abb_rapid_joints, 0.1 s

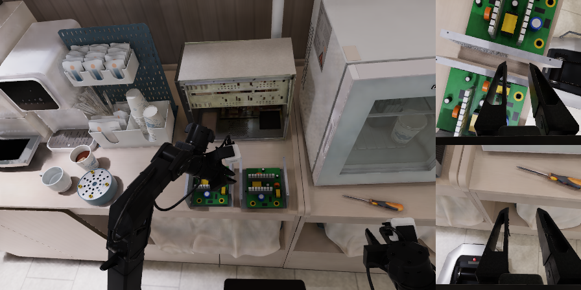R joints 37 58 -37 19 -28 20, 211 -273 158, 82 4 -58, 5 -100 1, 27. L joints -25 123 -112 50 -29 45, 380 62 129, 15 -60 -79, -97 -23 -1, 19. Camera 0 6 845, 56 12 -82, 4 -99 -12
T_ROB_R: MoveAbsJ [36.9,58.1,-36.9,19.1,-28.1,20.2], vmax, fine, tool0;
T_ROB_R: g_MoveTo 27.4;
T_ROB_L: MoveAbsJ [-24.9,123.2,-111.6,50.1,-28.8,44.5], vmax, fine, tool0;
T_ROB_L: g_MoveTo 19.3;

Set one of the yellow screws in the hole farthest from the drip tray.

T_ROB_R: g_MoveTo 28.7;
T_ROB_L: MoveAbsJ [-16.1,113.6,-96.2,42.2,-26.8,39.7], vmax, fine, tool0;
T_ROB_L: g_MoveTo 24.7;
